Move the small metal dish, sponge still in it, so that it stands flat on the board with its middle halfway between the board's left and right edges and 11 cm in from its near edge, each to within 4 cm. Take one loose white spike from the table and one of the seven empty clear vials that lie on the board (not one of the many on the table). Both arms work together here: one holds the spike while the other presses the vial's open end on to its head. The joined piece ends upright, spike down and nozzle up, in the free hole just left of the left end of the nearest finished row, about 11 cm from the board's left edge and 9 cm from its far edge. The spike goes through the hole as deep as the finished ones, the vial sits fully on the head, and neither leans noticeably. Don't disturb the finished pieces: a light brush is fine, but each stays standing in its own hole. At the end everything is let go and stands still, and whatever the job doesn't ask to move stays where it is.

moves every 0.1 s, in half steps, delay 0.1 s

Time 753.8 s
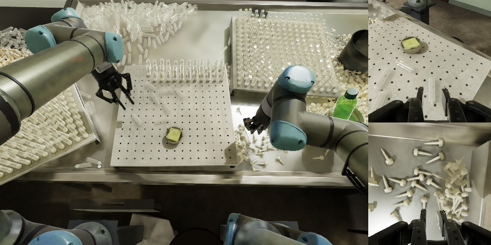C565 R572679320500600500400500494023 L454662338547572448426501433030

R520532499 L505532493
R509514499 L501516496
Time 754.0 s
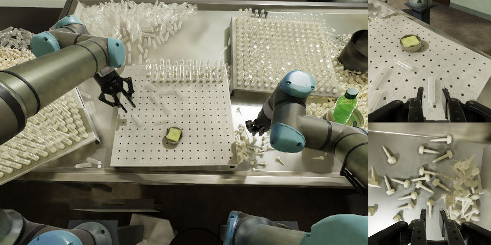C565 R574682320500600500400500494023 L454665338548571448426500433030

R504506500 L501510496
L501504498
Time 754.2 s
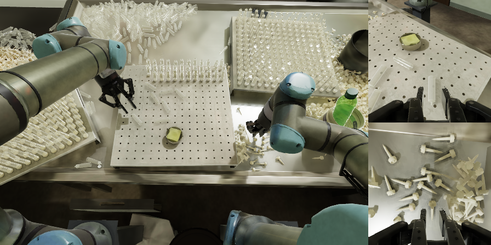C565 R575683320500600500400500494023 L454666338548571448426500433030

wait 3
L501508496500502500494
L505512493500502500494
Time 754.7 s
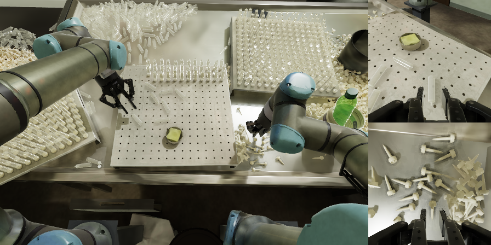C565 R575683320500600500400500494023 L455666337547571447426499433030

R499506502500500500493 L511520487500502500494
R499512502500500500493 L517528483
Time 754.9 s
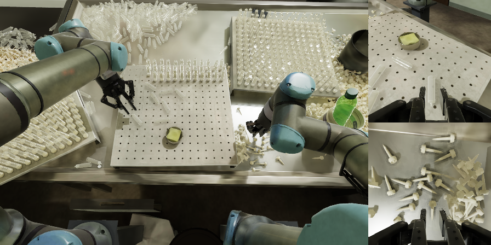C565 R575683320500600500400500494023 L455668336547571447426500433024

R499524502500500500493 L520530480
R499532502 L518530481500502500500
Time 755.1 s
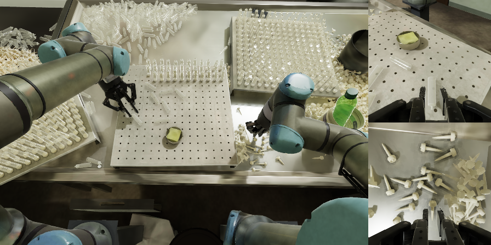C565 R575685321500600500400500494016 L457671335547571447425499433024

R499532502 L512522485
R499524502 L508516490
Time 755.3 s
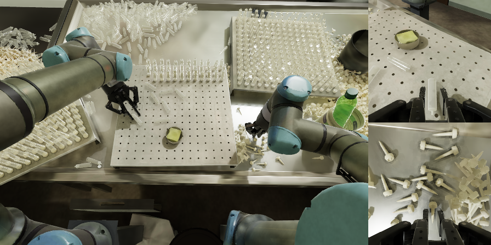C565 R575688321500600500400500494016 L459673333546571447425500434024

R500512500 L504508495
R500506500 L503506497
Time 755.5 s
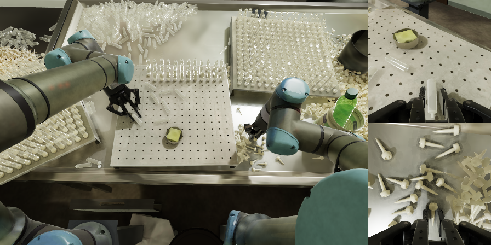C565 R575689321500600500400500494016 L459674333546571447425500434024

hold
hold
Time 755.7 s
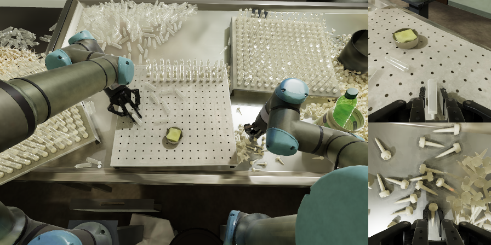C565 R575690321500600500400500494016 L459674332546571447425500434024

hold
hold
R500500500500502500485 L500500500500500500476
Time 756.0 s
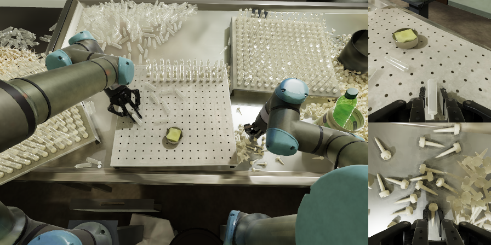C565 R575690321500600500400500494016 L459674332546571447425500434024

R500500500500502500485 L500500500501500498476
R500500500500502500486 L500500500500500500478
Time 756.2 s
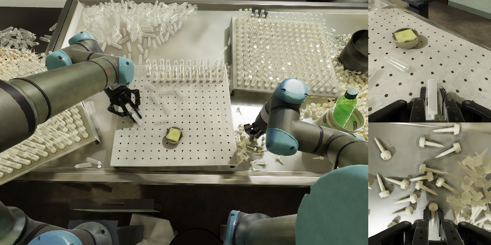C565 R575690321500600500400500495003 L459674332547571447425500434013

L500500500500500500487
R500494500 L498494499500500500487
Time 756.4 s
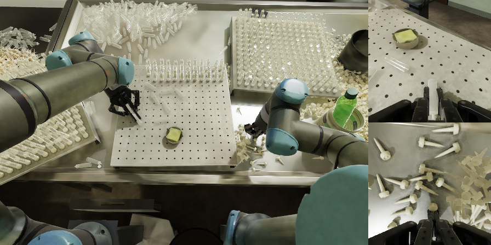C565 R575690321500600500400500495003 L459674332547571447425500434013

R498488499 L500488500503500499487
R488460504500512506498 L506472502513498499490
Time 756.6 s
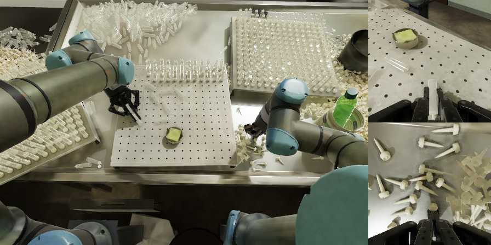C565 R575689321500600499400500495003 L459674332547570447425500434013

R480438507500524511498 L514458503525494501490
R458420514497546518498 L537444503547490501490
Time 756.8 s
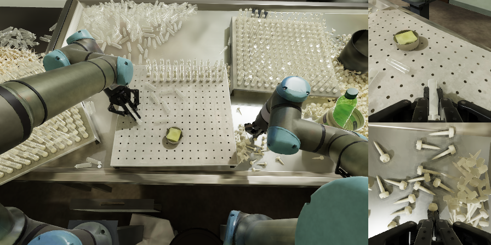C565 R573684321496600499400496501003 L460670333548574452426504433013

R442420517495560524498 L556440504561488502490
R421432523489572528498 L584436504575488505490
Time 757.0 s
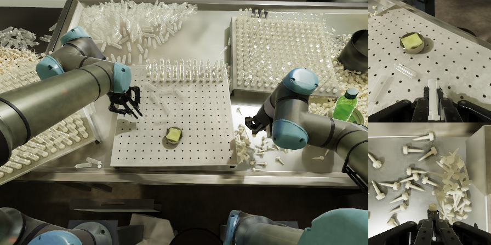C565 R568677323489599499402490520003 L465665333549582469428517432013

R412448524487576529498 L597438505579486506490
R402462527482578530498 L607438504580486509490
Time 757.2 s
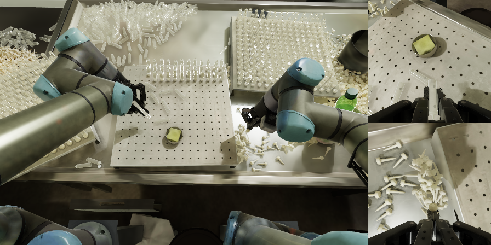C565 R558671325477597499415481548003 L476659334547588499431535437013

R402466527480578531498 L607438504579486511490
R402468527475576531498 L610436503579486517490
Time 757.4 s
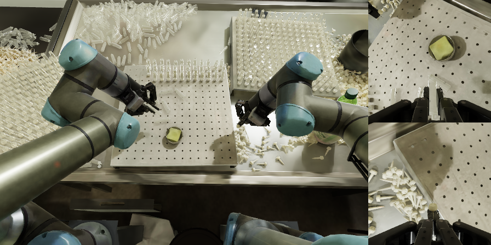C565 R551668327470595499427477564003 L483655334544588517432545442013

R402468527471574532498 L608436503578486519490
R400468526466572532498 L599448503568488517490
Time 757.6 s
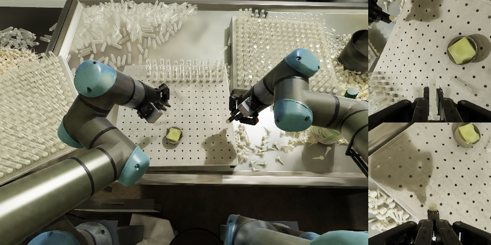C565 R542666330460592499447477582003 L493649334537584541431554452013

R400468526463570531498 L591460503558488516490
R410470523463562529498 L570486501538492512490
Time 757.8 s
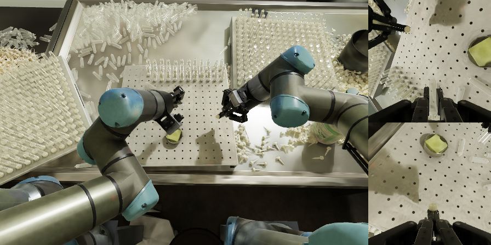C565 R530662333448586499474486596003 L504644335530574561429560462013

R419472523465556525498 L554502499524494509490
R442480517474538518498 L530514501509498504490
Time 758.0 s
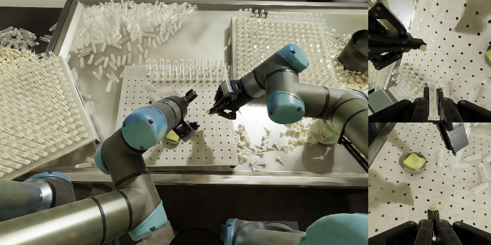C565 R525660334443582499488493599003 L507645335527571565428560464013

R459486512482526513498 L519512501
R483494506493510506498 L506506500
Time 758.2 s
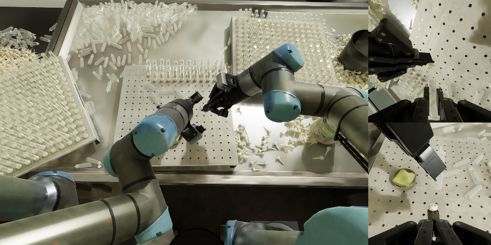C565 R520659336439579500498499600003 L509646335526570566428560465013

R492498503497506503498
hold
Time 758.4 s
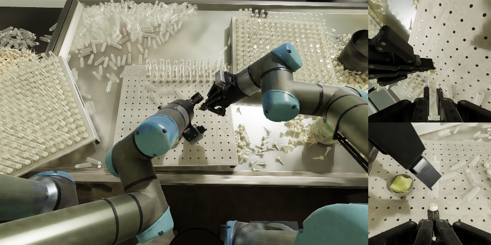C565 R520658336438579500499500600003 L510646335526570566428560465013

hold
hold
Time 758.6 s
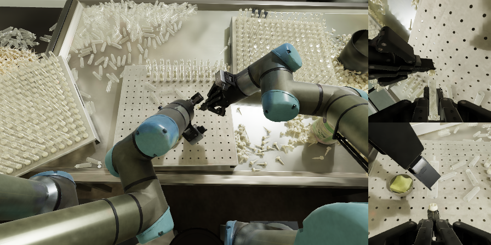C565 R520659336438579500500500600003 L510646335526570566428560465013

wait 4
L502504501502498501490
L504506500
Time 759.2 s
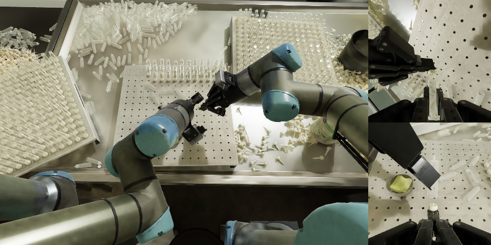C565 R520659336438579500500500600003 L510646335526570567429561465013

L508512501504496501490
L510514502
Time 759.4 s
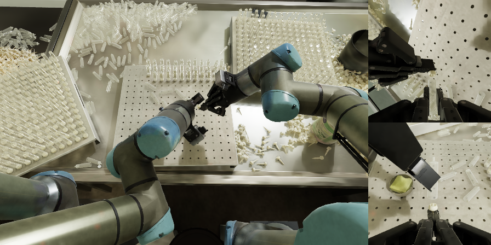C565 R520659336438579500500500600003 L511647335525569568429561465013

L510516502
L511514500
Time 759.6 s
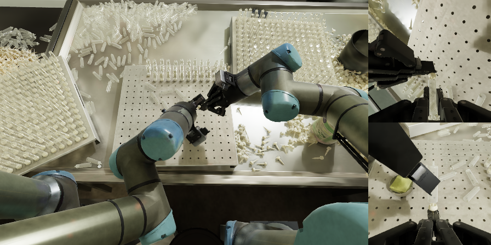C565 R520659336438579500500500600003 L511648335525569568429561465013

L511510500
L508510501
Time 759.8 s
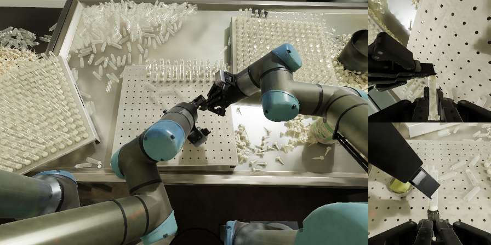C565 R520659336438579500500500600003 L512649335525569568429561465013

L506506500
L506506500
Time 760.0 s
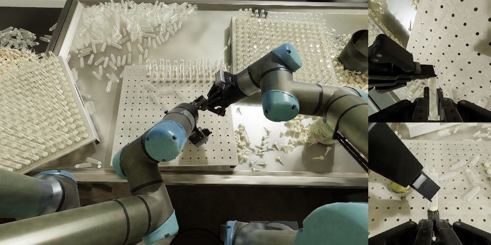C565 R520659336438579500500500600003 L513650335525569568429561465013

L504504500
hold
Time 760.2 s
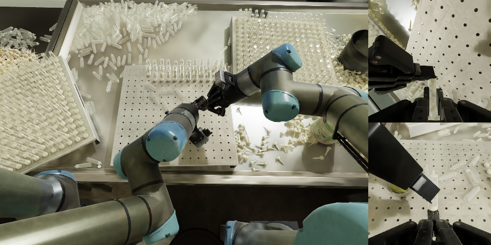C565 R520659336438579500500500600003 L513650335525569568429561465013

hold
hold
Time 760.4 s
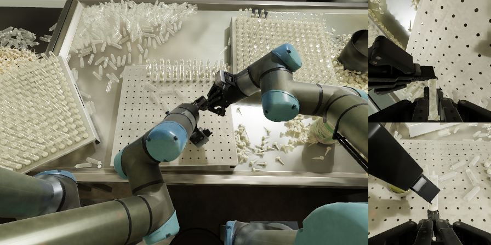C565 R520659336438579500500500600003 L513650335525569568429561465013

R500498500500500500522 L500502500501500503490
R500498500500500500522 L500502500
